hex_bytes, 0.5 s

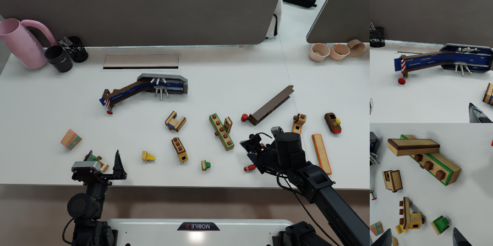R 174 724 269, -47 69 54, 51 72 -47, 56. L -294 701 251, 2 4 100, 100 -6 -1, 88. Camera 865, -4 89 46, 100 4 0

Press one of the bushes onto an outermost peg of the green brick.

6D17D99555E263BB9F5D5800800800800800800000
